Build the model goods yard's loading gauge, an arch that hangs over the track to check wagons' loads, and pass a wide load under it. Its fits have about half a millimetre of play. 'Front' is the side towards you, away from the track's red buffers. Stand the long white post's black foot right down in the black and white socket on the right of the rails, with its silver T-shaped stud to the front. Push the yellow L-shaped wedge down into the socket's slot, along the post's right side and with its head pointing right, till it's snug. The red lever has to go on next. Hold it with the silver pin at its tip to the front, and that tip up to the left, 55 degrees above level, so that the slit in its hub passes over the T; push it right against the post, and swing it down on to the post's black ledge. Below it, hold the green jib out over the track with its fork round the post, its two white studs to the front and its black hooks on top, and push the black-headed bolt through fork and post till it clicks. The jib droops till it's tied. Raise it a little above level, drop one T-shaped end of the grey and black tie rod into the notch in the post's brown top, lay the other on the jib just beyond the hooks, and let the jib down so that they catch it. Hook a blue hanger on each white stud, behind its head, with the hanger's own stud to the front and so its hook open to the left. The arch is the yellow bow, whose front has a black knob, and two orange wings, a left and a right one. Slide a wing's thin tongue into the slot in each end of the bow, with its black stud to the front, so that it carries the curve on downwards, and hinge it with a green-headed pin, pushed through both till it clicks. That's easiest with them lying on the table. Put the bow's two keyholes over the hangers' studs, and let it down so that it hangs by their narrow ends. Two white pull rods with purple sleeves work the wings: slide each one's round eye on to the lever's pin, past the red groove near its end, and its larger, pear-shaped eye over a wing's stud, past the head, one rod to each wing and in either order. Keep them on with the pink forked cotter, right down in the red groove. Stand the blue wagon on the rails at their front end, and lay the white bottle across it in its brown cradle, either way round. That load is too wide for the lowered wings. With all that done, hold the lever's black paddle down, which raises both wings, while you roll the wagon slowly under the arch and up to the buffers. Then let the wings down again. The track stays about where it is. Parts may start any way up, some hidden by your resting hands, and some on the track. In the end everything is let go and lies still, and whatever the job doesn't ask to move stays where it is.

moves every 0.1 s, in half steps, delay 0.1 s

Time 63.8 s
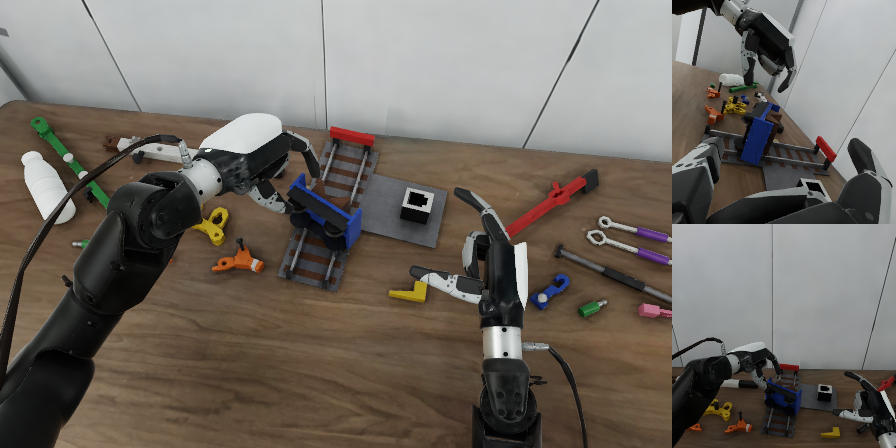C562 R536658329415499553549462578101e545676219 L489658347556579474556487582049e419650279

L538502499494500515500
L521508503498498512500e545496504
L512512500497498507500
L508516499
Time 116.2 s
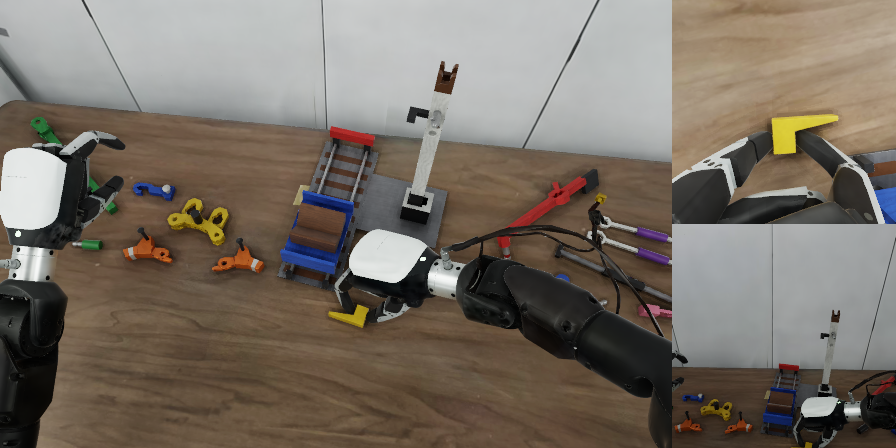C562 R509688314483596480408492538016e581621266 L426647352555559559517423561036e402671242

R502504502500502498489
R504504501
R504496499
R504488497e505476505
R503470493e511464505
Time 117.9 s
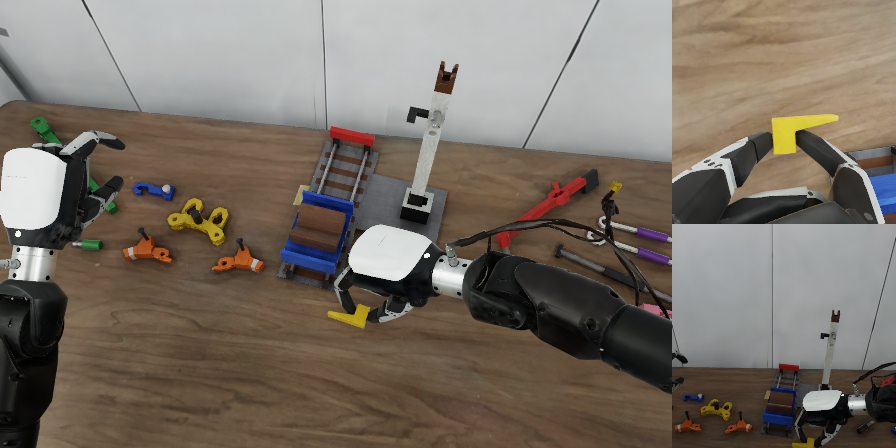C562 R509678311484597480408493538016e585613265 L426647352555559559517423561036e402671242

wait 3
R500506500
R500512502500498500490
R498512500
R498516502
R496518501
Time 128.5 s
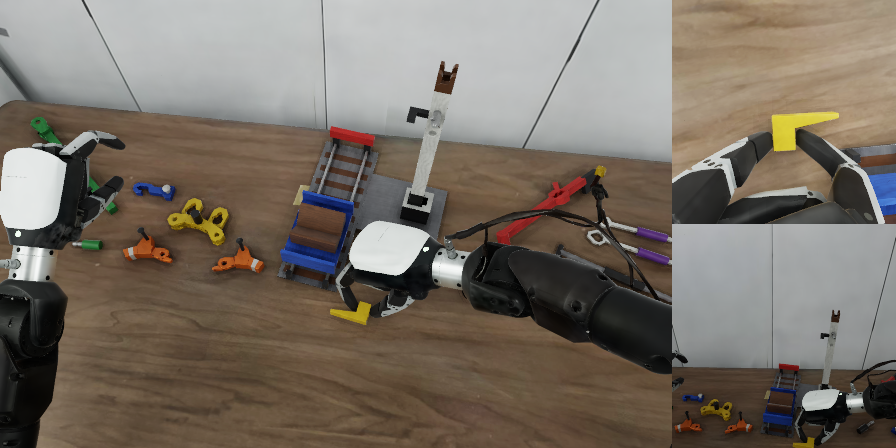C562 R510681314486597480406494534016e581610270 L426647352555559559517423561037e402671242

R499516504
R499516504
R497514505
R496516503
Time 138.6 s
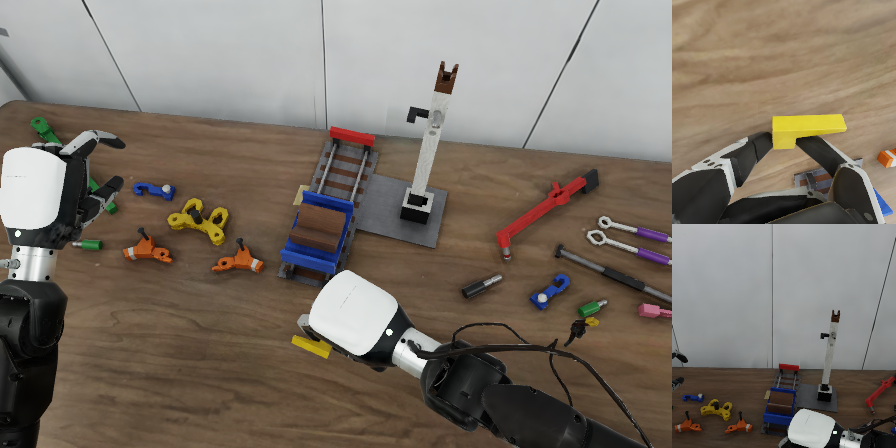C562 R495679299481597514410477537016e585646245 L426646352555559559517422561038e402671242

R461494469471504524490
R463492471471504524490
R464490473471504524490
R466488473471504524490
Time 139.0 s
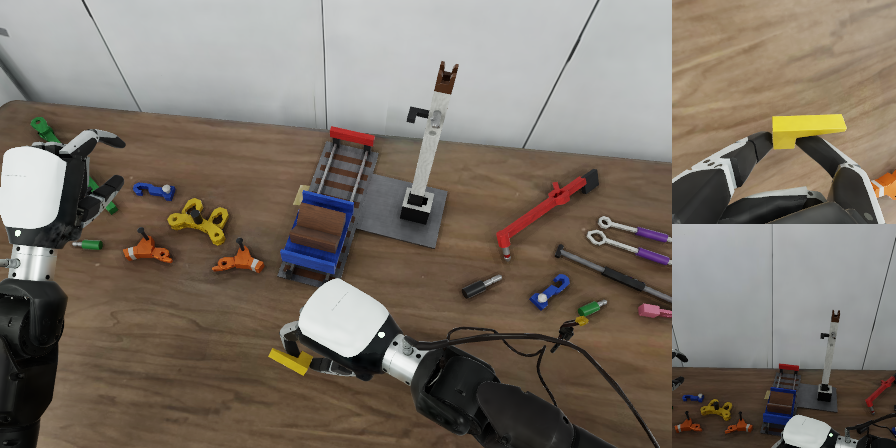C562 R488678293465593495416470545016e582650243 L426646352555558560517422561038e402671243

R466484475471504526490
R466482475471504526490
R468480476471502526490
R468476476471502526490
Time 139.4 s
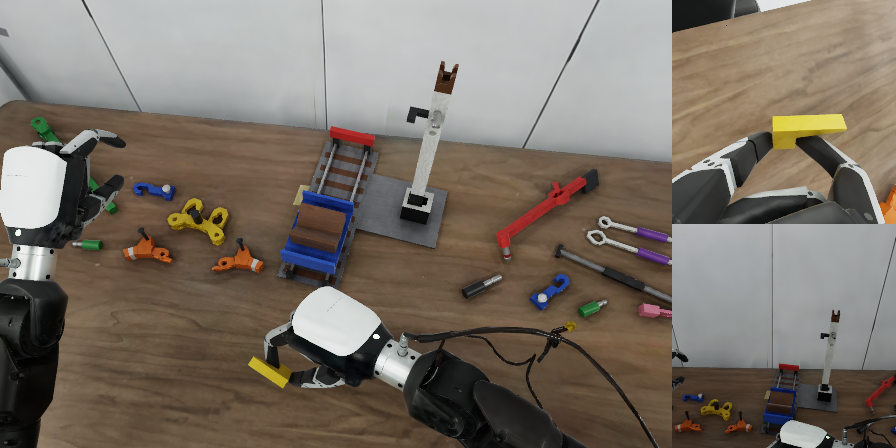C562 R483675289450584479421466552016e579653241 L426646352555558560517422561038e402671243

R471472482471502526490e477530481
R473470482471502526490e475530479
R475470481471502526490
R477470483471502526490
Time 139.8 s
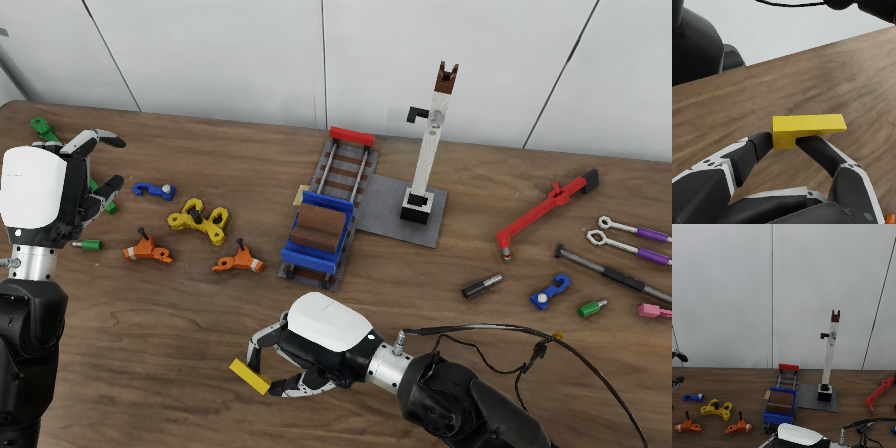C562 R477669285436568465429463559016e575658238 L426646352555558560517422561038e402671243

R480468485473502526490
R482466486473502526490
R484464488472502528490
R484462490472502528490
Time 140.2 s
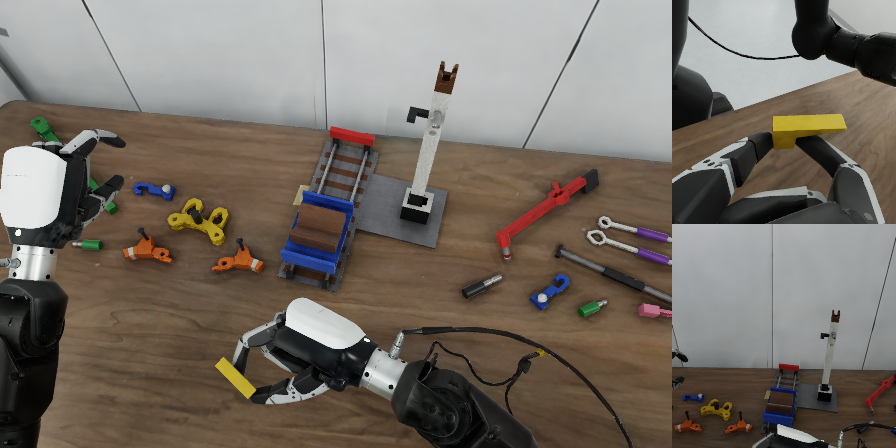C562 R474662282424547455436461567016e572662235 L426646352555558560517422561038e402671243

R489462494474502528490
R491460495474500528490
R496462499474500528490
R496462501474500528490
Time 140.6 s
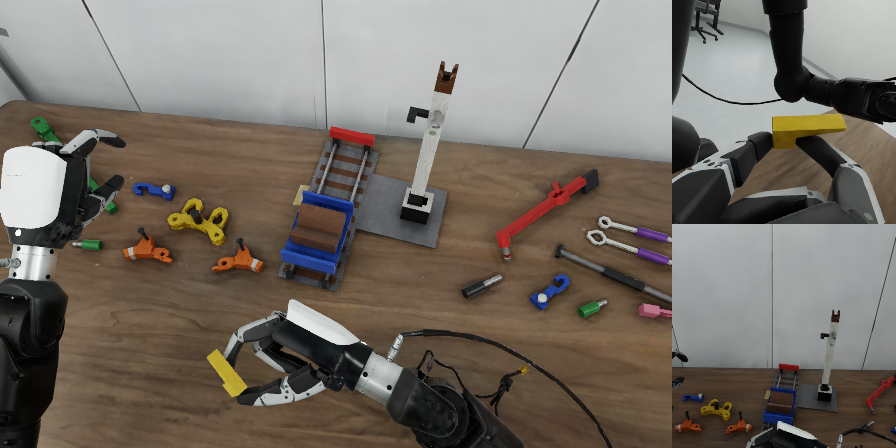C562 R472653281417521449444462574016e568665232 L426646352555558560517422561038e402671243

R500462502474500528490 L520486495506508501500
R502460502476500530490 L537472489510516503500
R505464505478500527490 L554462482512526502491
R507468507477500525490 L559456477513530504491
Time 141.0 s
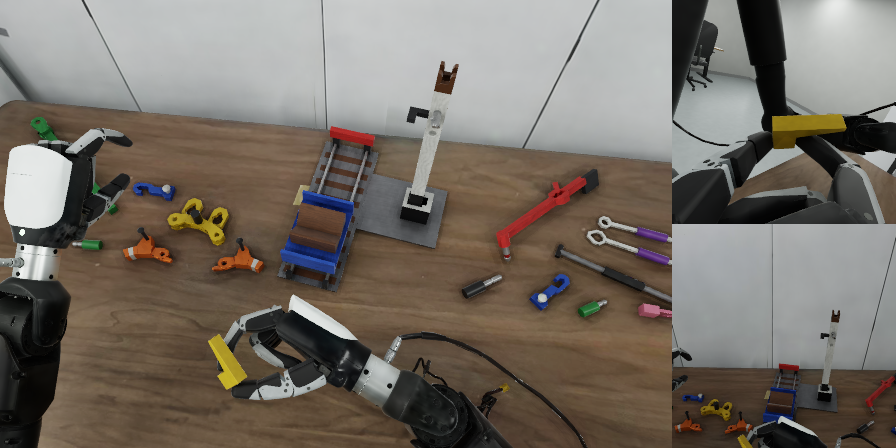C562 R472645281415495447452465580016e564668229 L431644351558557558521420557038e402670243

R507478505482500519490 L544462482511522505500
R509478505484500518490 L541460476508524503500
R511472506481500523490 L546458467507530503500
R509480505484500518490 L534464473507524505500e453472513
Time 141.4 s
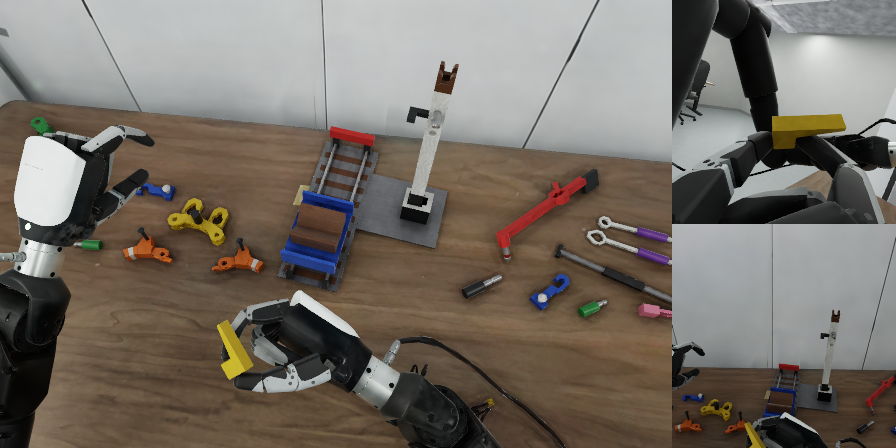C562 R474639282418473449458468585016e561670227 L442635346569553549532417546034e398667246

R511480508483500521490 L532464469505526505500e443464514
R518474512479500525490 L537462460501534506500
R511482508486500518490 L526468470503524506500
R513484508484500518490 L526466468503524506500
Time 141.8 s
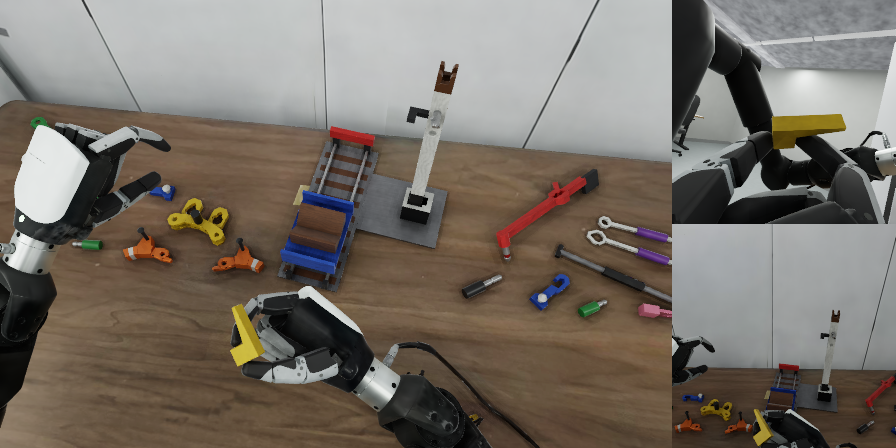C562 R476634284422459452462471588016e558672224 L448629340575554538540417539034e391662248

R520476513481500525490 L536464458500534502500e451452521
R516484510486500518490 L528470468503526504500e450452519
R518486512485500520490 L526470468503524506500
R526482514482500527490 L532462457501532504500
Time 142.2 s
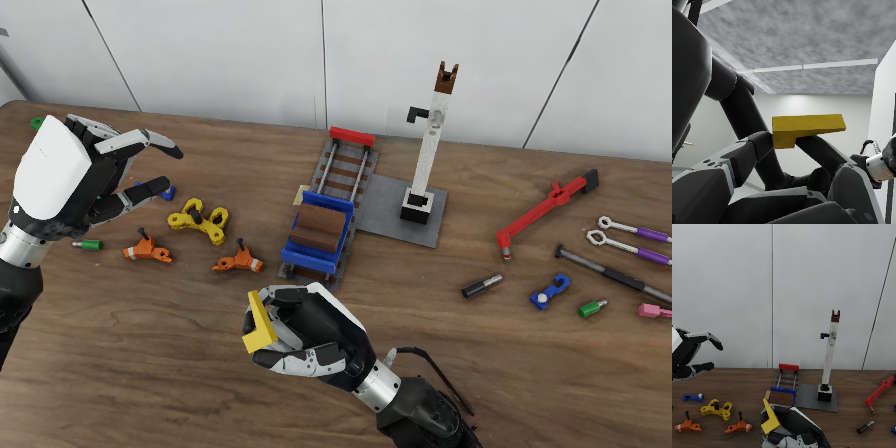C562 R480630286429444457466474590016e556673222 L454623334580554525547417531034e384656252

R520488511486500518490 L527468464503526504500
R522490511486500518490e493504491 L530470467504520501500e475460522
R531484516484500527490 L541468460502524500500e479460523
R522490513487500520490 L534476467502520502500
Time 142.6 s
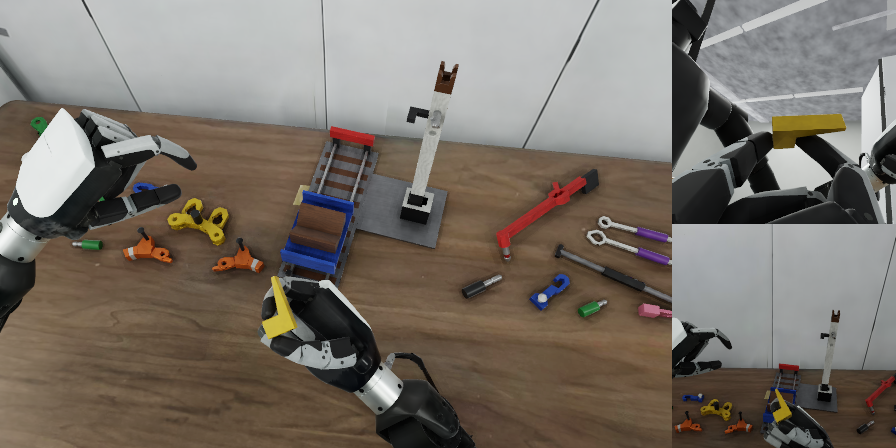C562 R484627288440429463469479593016e553674220 L461618327583555511551417522034e381651255

R522494513486502518490 L542482472506508499500
R529492516485500522490 L558486467507502495500
R526494514487502520490 L560488465505502493500e520512509
R526496514489502520490 L564492465507498493500e529522504
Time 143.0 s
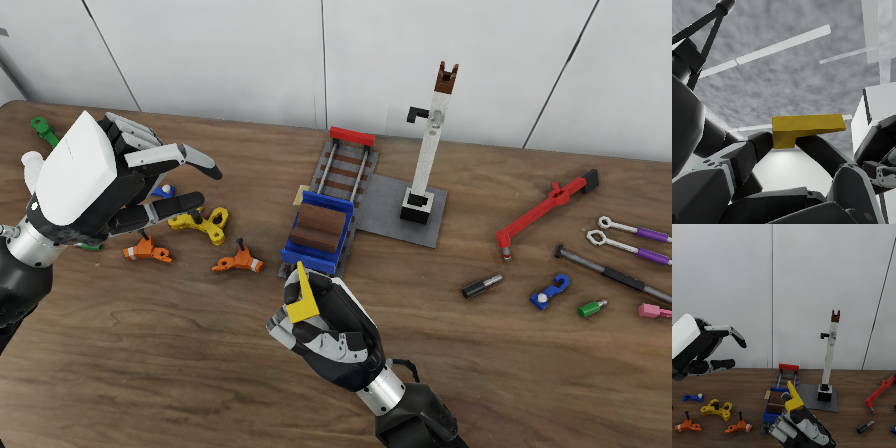C562 R489625290451418470472483594016e551675218 L469614321584553509551416517034e383650258

R530496514487500522490 L568498466509492495500
R531496516485500522490 L575496461508492489500
R532498514487502522490 L576500455508496489500
R532500514487502524490 L574504451507498491500
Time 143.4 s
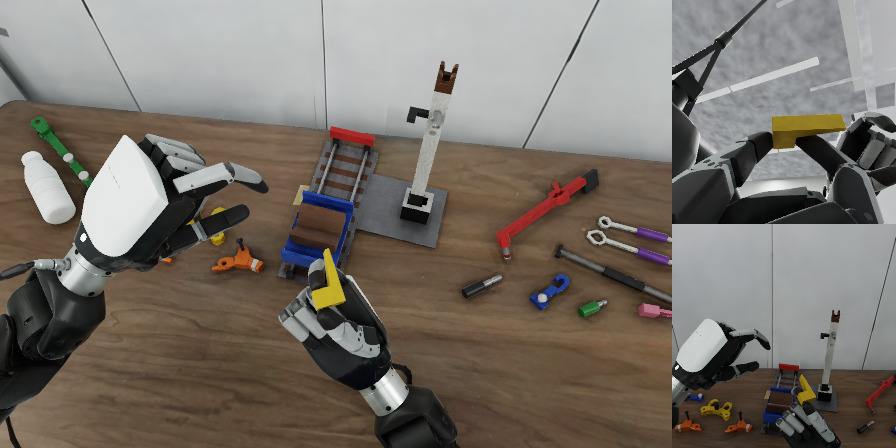C562 R496623293465409479475487596016e548676215 L483613316585549521547413514034e394657259

R534502513487502524490 L572504451507500493500
R535504515487502522490 L569508450505506495500
R535506515487500524490 L565512448504510499500
R532506514487500522490 L558512453504510501500
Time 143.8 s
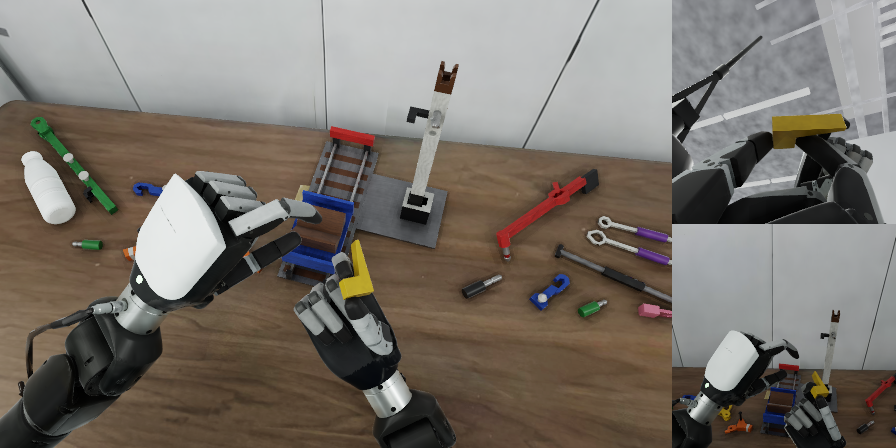C562 R503623296481403487478491597016e545677213 L496614307586545523545411508034e405664257

R519506507492500513490 L538508468502508500500e535520489
R519508505494502513490 L531508475502506500500e533518487
R523508509492502515490 L529510480502506500500
R523508509492500515490 L531512479502506502500
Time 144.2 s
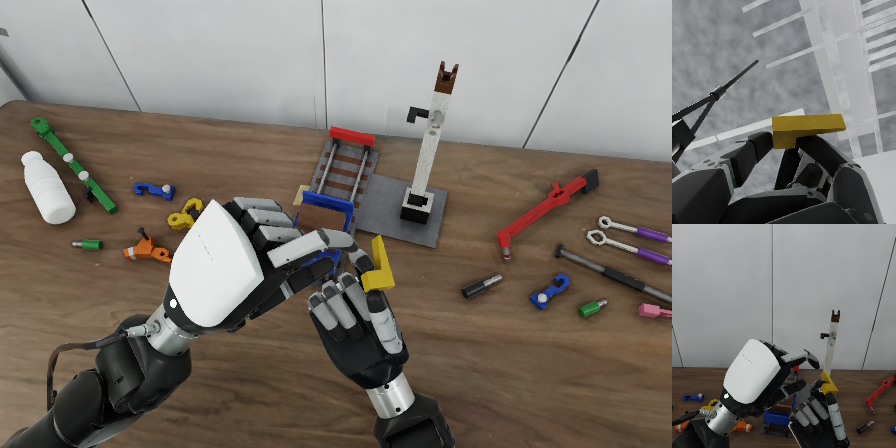C562 R507623297489401491479494598016e543678212 L502615303587545521545411504034e410667256

R519506507492500513490 L528514482500506502500
R515506504494500511490 L522510485
R508504503497500507490 L513508490
R508504503497500507490 L511508494500502502500
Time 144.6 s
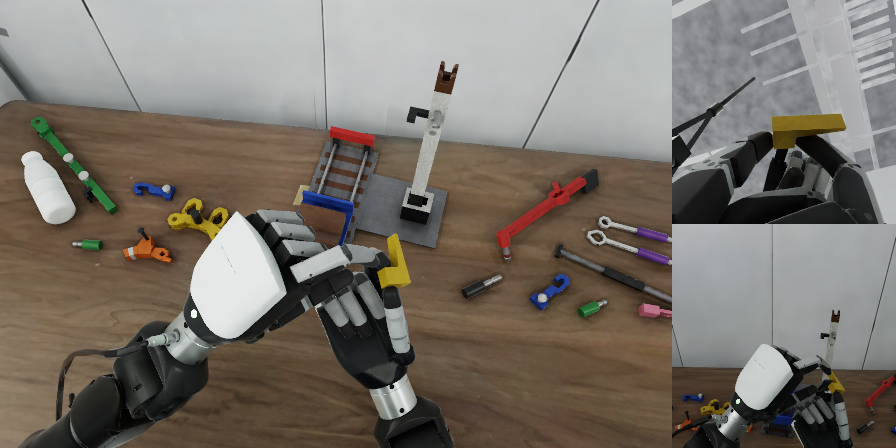C562 R511624299497400496480496598016e541678210 L507616300587545519545411502034e414668256

R511504505495500509490 L514510496
R513506504495500509490 L516510498
R513506506495500509490 L516508496500504500500
R513506506495500509490 L516510496
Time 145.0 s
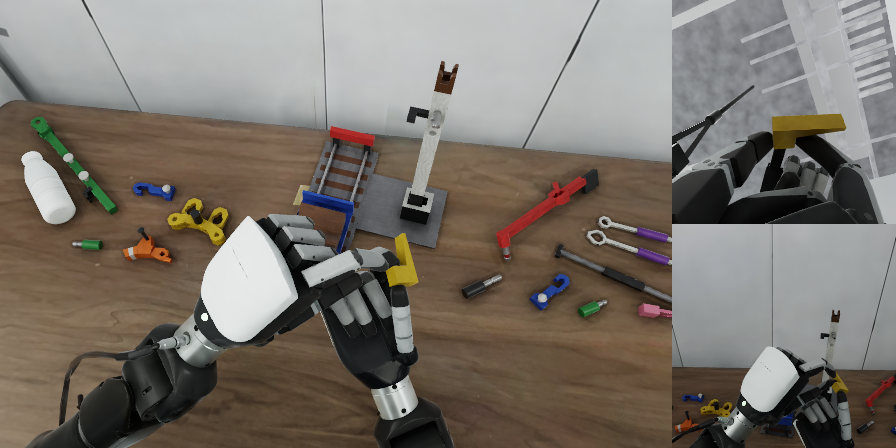C562 R513625299502400497481497598016e540678210 L509618300587546519546411502034e415668256

R507504503497500507490 L510506497
L506504497
Re506500501
Re508500501
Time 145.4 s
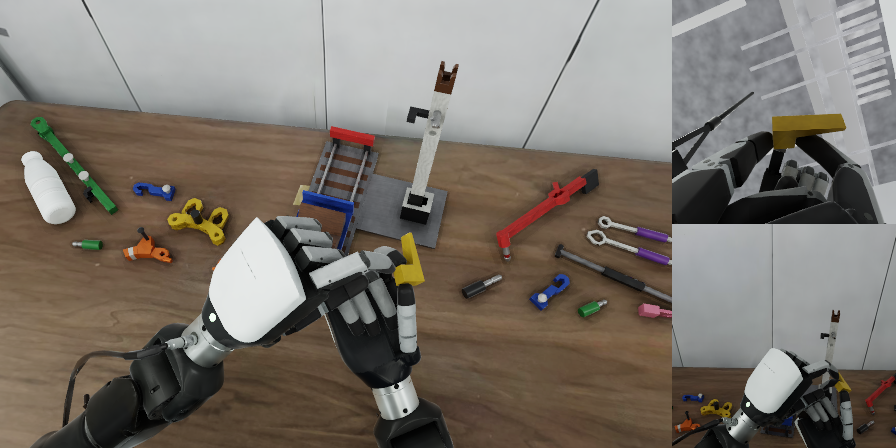C562 R514625300505400498481497598016e540678209 L510618299587546518546411502034e416669256

hold
hold
hold
hold
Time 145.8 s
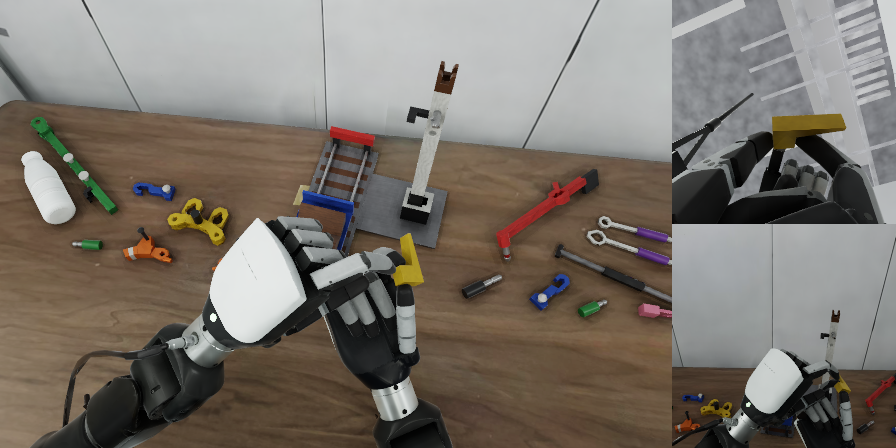C562 R514625299506400499480498598016e540678209 L510619299587546518546411502033e416669256

hold
hold
L510502501501498506500
L518506501502494512500
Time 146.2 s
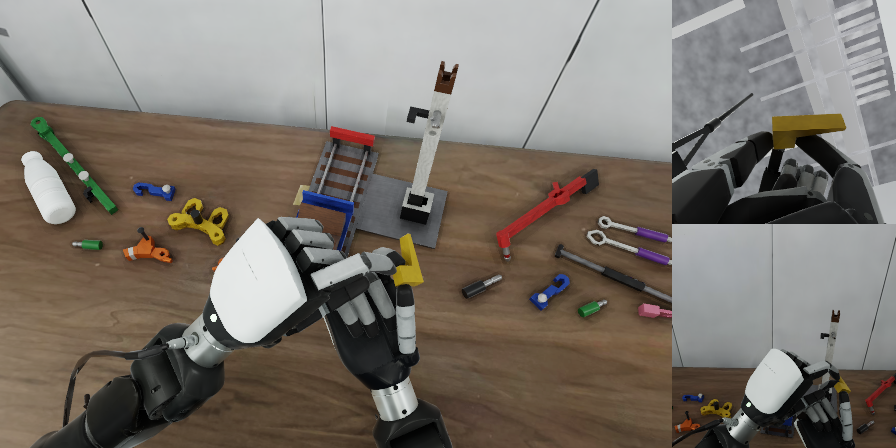C562 R514625299506400499480498598016e541678209 L511619299587546518547412502033e416669256

L525508503500494512500
L523504503499496508500
L517502504
L512504502
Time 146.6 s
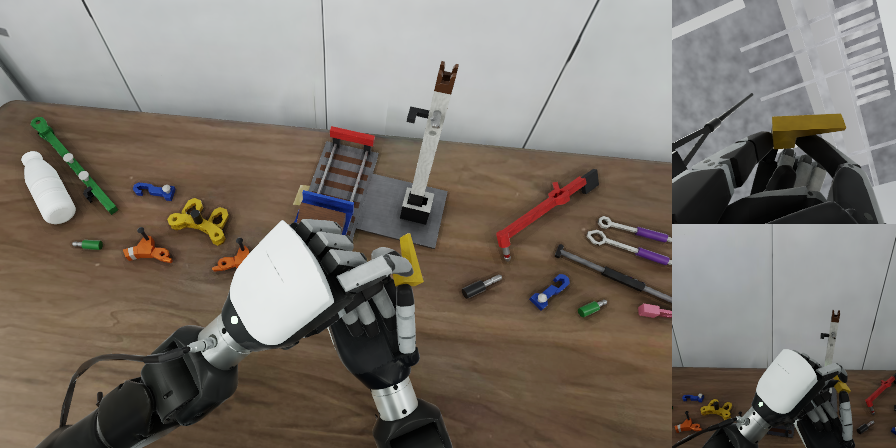C562 R514625299506400499480498598016e541678209 L515621300583552521553415503033e420668257

L511508505
L511510505
L511508505e517508491
L511508505e517508491
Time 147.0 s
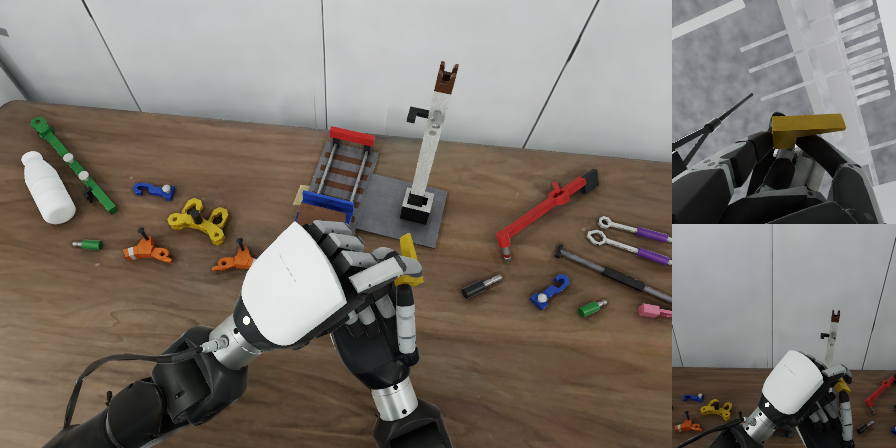C562 R514625299506400499480498598016e541678209 L517622300582553521554416503033e421669257

L509506505
L501504506500500500469
L499502504500500500469
L496500503500498500491
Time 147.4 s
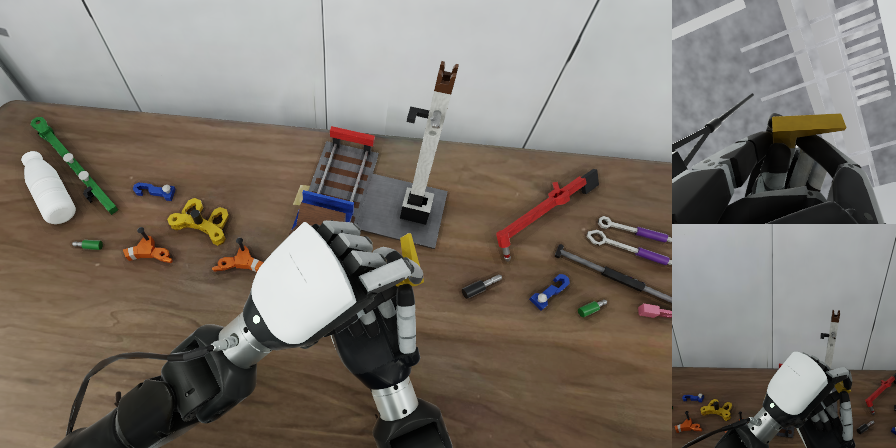C562 R514625299506400499480498598016e541678209 L519624301582553521554416503012e423669257

L496500503500498500491
L498500502498500500491
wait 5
R500500500500500500519
R500500500500500500519
R500500500500500500511
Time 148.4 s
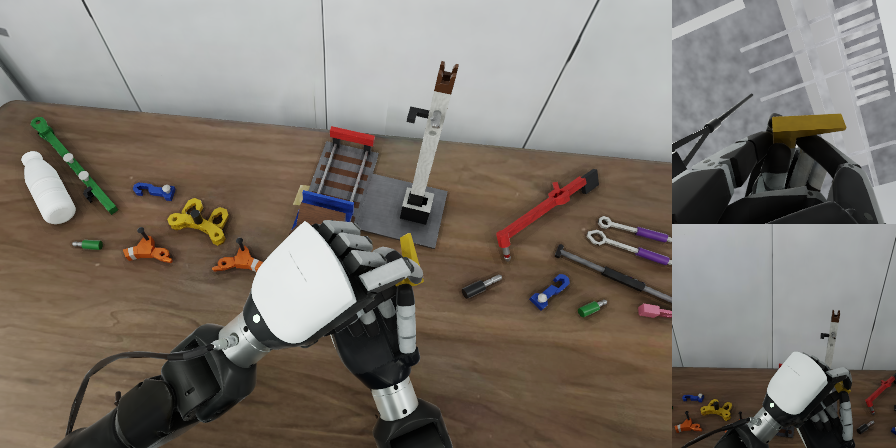C562 R514625300506400499480498598024e541678209 L519623301582553520554416503012e423669257

R498498498500500500505
R498508498
R496516499
R496526501
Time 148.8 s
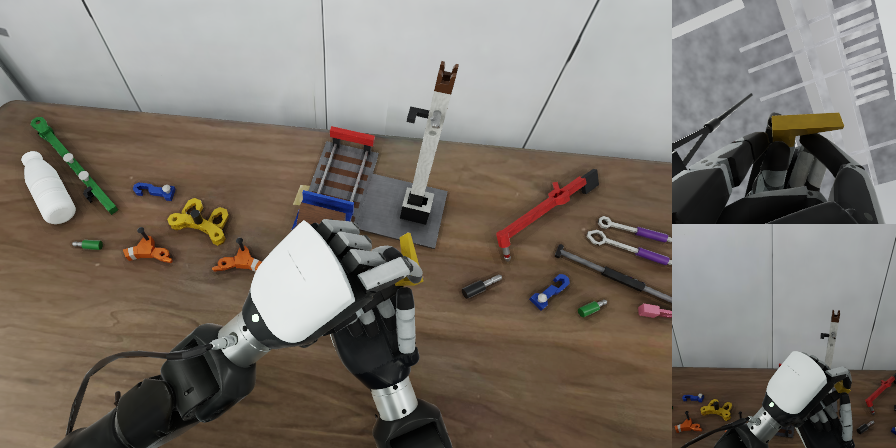C562 R514626300506400499480498598025e541678209 L519623301582553520554416503012e423669257

R496530499
R496530501
R496524501
R498516498
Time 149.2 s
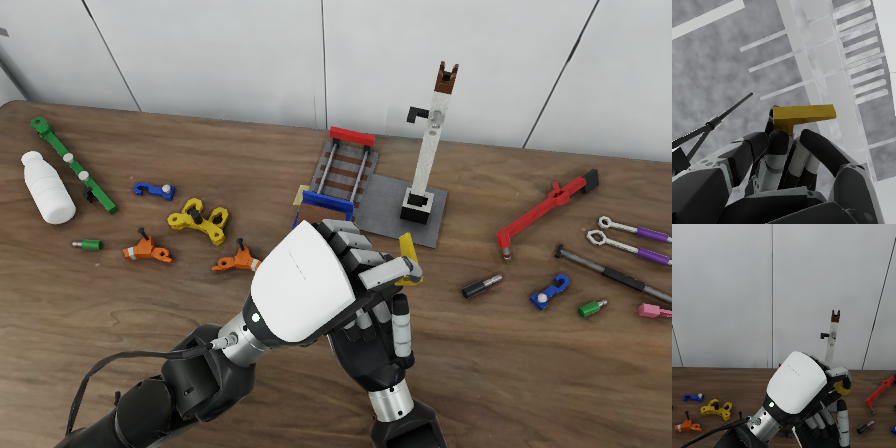C562 R513631300506400499480498598026e540678209 L519624301582554520554416504012e423669257

R498514498
R498516498
R498516498
R498516498
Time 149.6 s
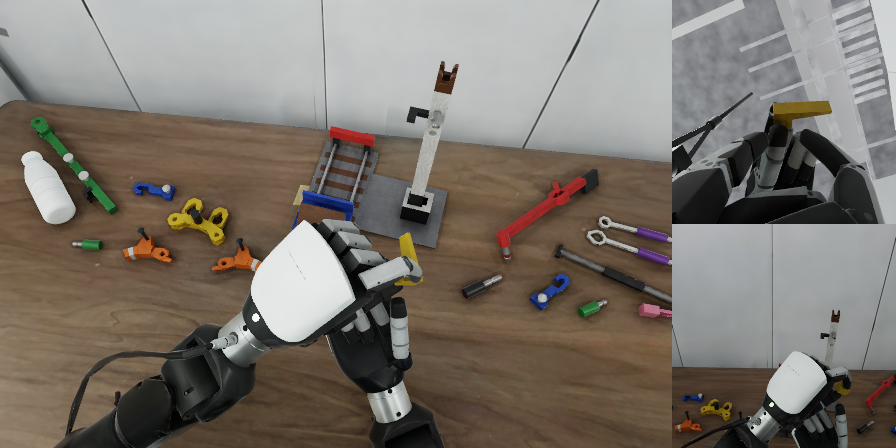C562 R513634300506400500480498598026e540678209 L519624301582554520554416504012e423669257

R498510498
R500506498
R499500496
R499500496
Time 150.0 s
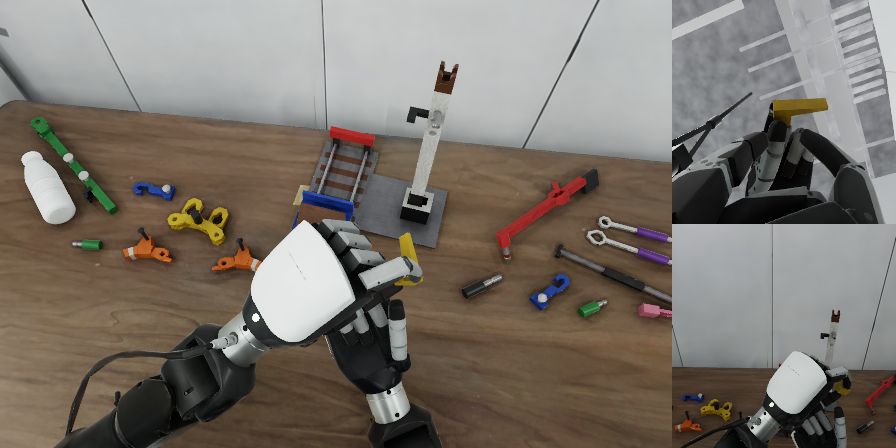C562 R513636300506400500480499598026e540678209 L519624301582554520554416504012e423669257

hold
R499498496
hold
hold
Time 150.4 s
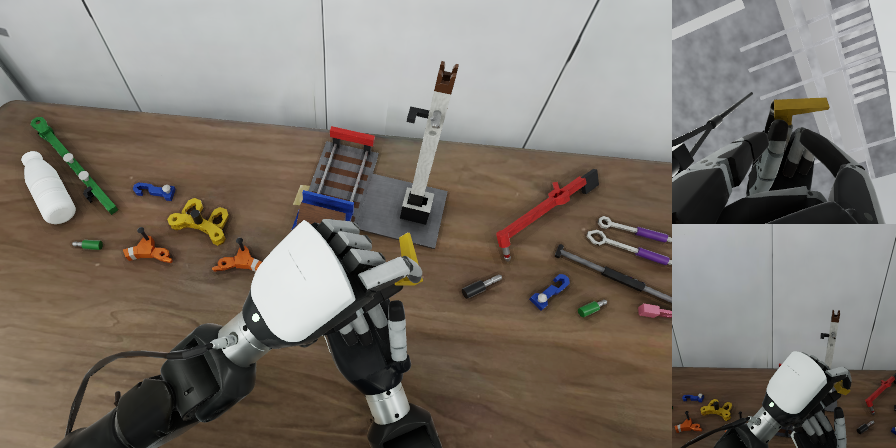C562 R513636300506400500480499598026e541678209 L519624301582554520554416504012e423669257

R504500501501502492500
R507500503504502483500
R515502508504504471500 L500498500
R518500512507506465500
R524500515506508461500 L500498500
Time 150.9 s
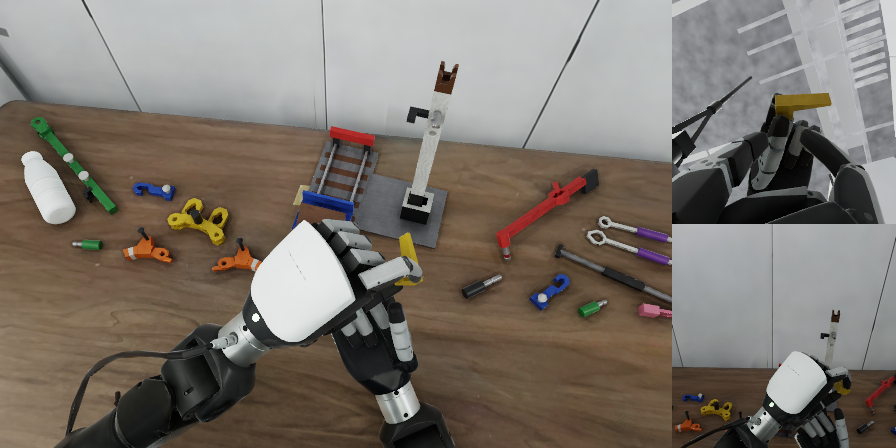C562 R513636300492400497481498598026e545677210 L519624301582554520554416504012e423669257

R524498515506510461500
R524498515506510461500 L502498500502500500491
R524498515507510463500 L502496500
R522496515507510463500
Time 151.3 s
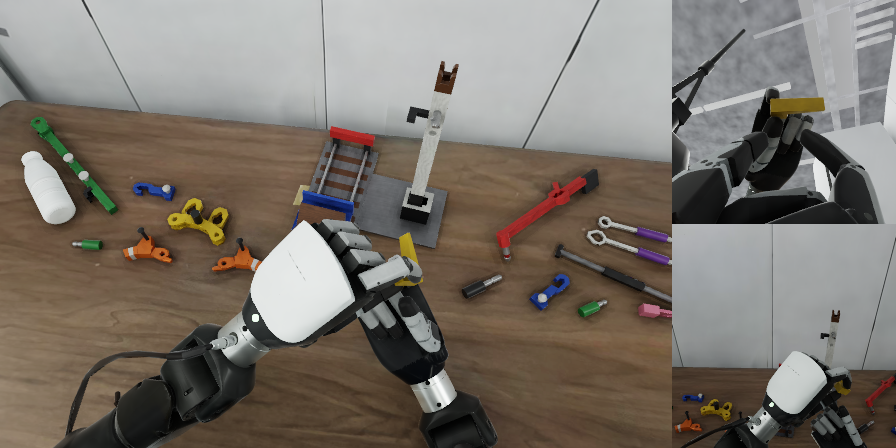C562 R517638302466406494486499599026e556675212 L519624301582553520554416504012e423669257

R524496513508510460500
R526494514508510460500
R529496518509512462500
R529494520511510462500 L492518497499504508491
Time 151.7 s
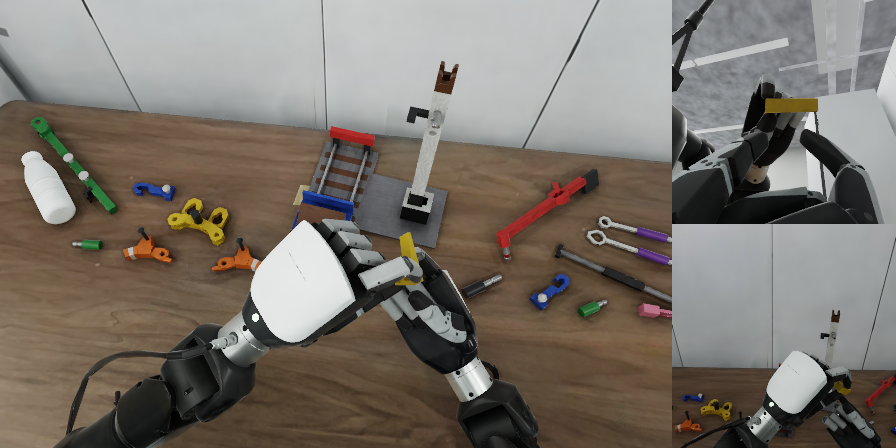C562 R521638304442419492492496600026e566671214 L519623301582553520554416503012e423669257

R529494520511510462500 L483538494499506518491
R531492522509512462500 L473558494498510527491
R532494524509512464500 L468566490499512533491
R523494517507506477500 L477548495499508524491
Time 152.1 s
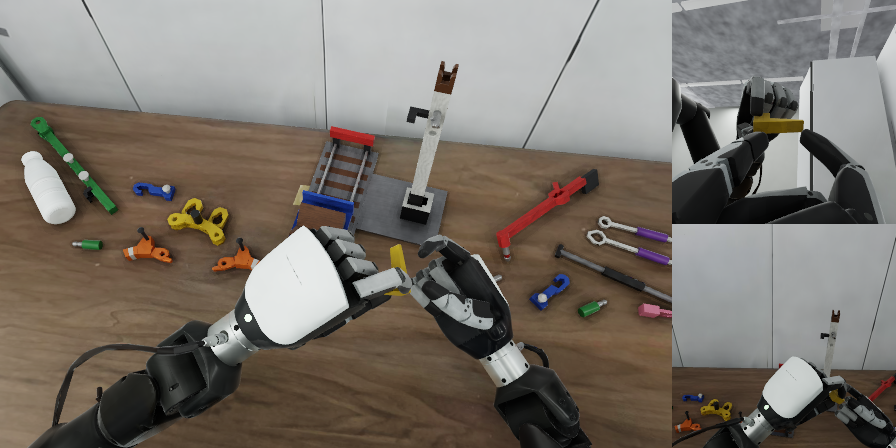C562 R526639308423437492496492600026e575666217 L516631300576563516563423501012e417667258

R521492517507506479500 L477546493499508522491
R521496519508510473500e524480511 L474558490496510529491
R520496515507508477500 L477552493497508525491
R525492517507508477500 L475550494497508525491
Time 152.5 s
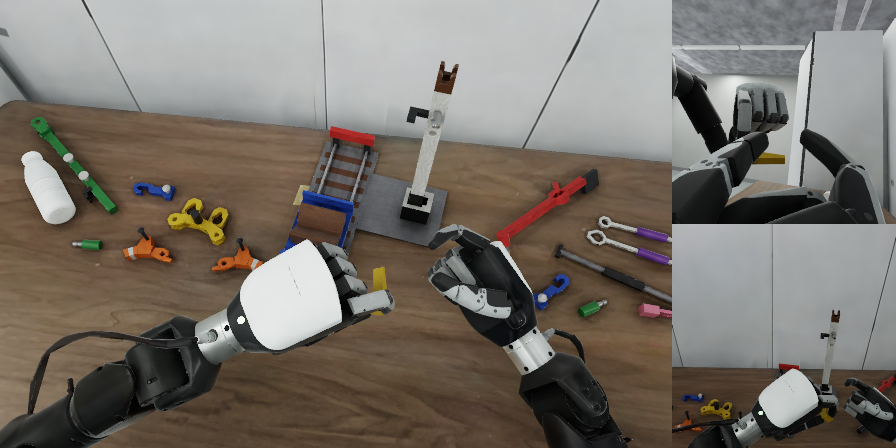C562 R529638310413451492499486599026e580663219 L512641298565575511576435499012e408664260

R525496519510510470500 L472560490496508531491
R523494517509510478500 L475550494498506527491
R523492519509510478500 L475550492497506525491
R523496519510510472500 L472562490496508531491
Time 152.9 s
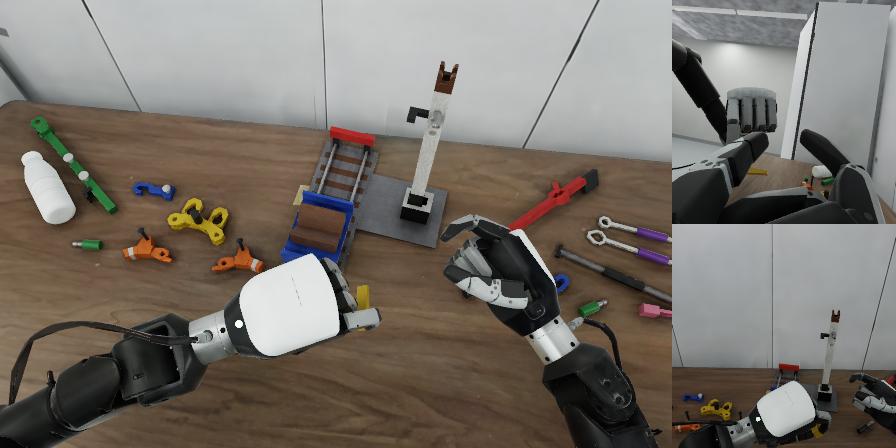C562 R533638312406467494501481598026e585659220 L507651297552585507586449496012e403660262

R523494517507508479500 L477552491497506525491e471468520
R523492517509510478500 L477550493497504525491e473466524
R523496519510512472500 L471560492496506531491
R520492515509508478500 L477548493497504525491
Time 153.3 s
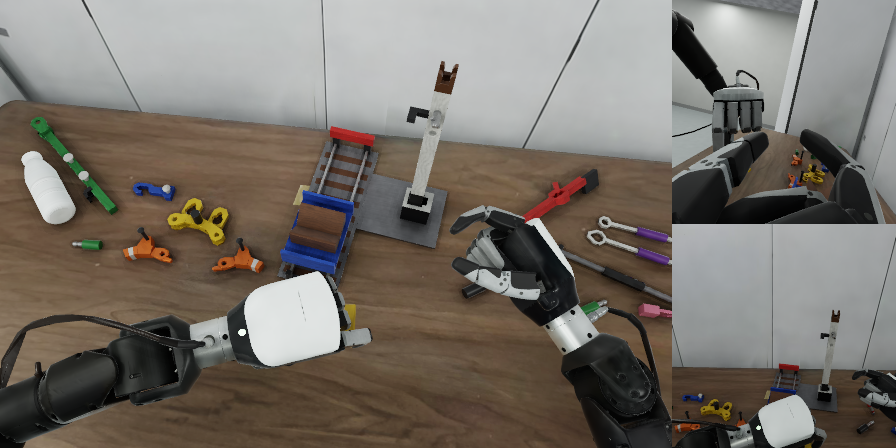C562 R537639315401484499503475597026e588655222 L503662294536593504593465493012e398655265

R522490513509510480500 L475550496497504525491
R524496513511514476500 L471560492496504531491
R522496509509512480500 L473554494496502527491e491474522
R523496509511514478500 L479552495497502521491e492478517
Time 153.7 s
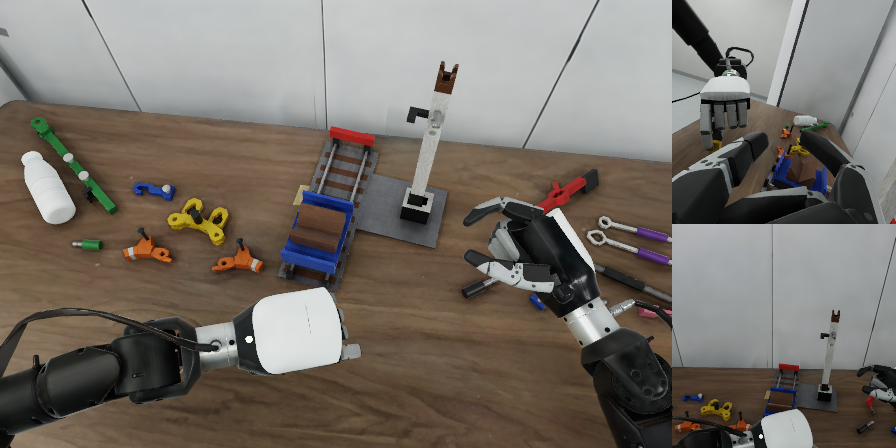C562 R541639318400501506505469595026e592652222 L498674292516599501598484491012e396652268

R528498510514518472500 L480558499497502521491
R532498510516520471500 L486556498496500515491
R531500508514522472500 L492546499499500508491
R531502506514522472500 L495528497
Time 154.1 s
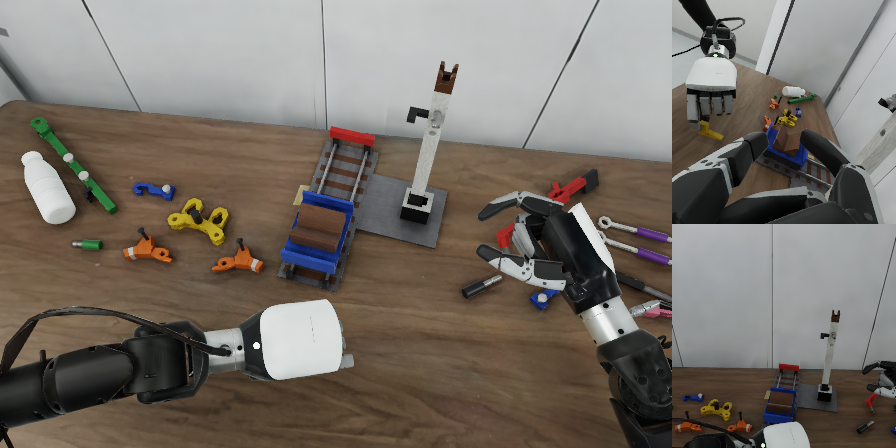C562 R546639320403518518509459591026e594650220 L495682293507600500599493491012e396650269

R531502504514522472500 L499514494
R533506505512522472500 L501504496e495488509
R533506507512522472500 Le495486511
R531504508512524472500
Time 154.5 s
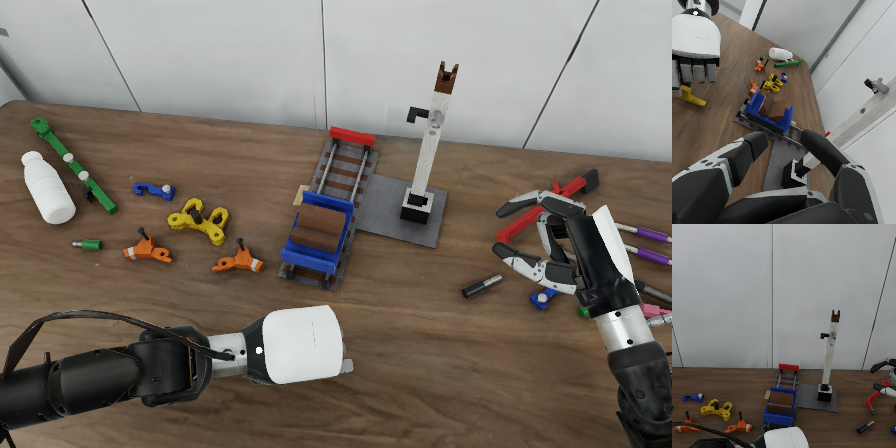C562 R552639321413535534512447584026e596649217 L495685292506600499599494490012e396650269

R529504506512524472500
R529506506512522472500
R532506510510520472500
R536506513510522472500
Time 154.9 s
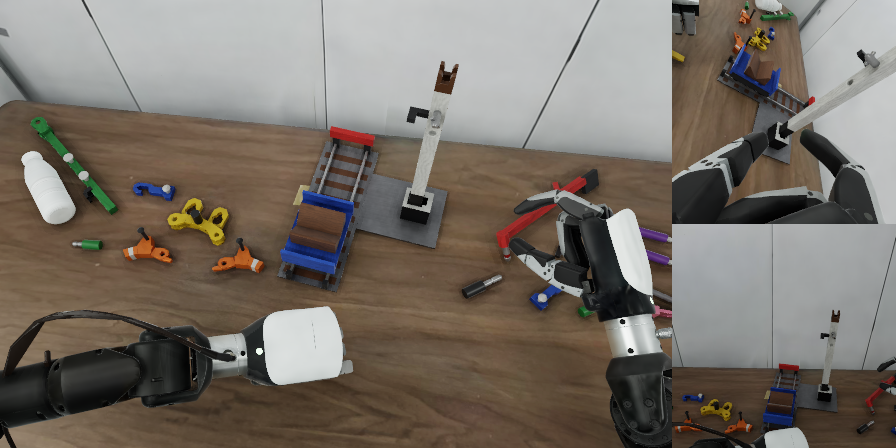C562 R558640322428548550512437577026e597648215 L495685292505600499599495490012e396650270

R538504515512522470500
R537504515512522470500
R539504517512522472500e490512503 Le497490508
R541502520512522472500e487514506 Le497488508
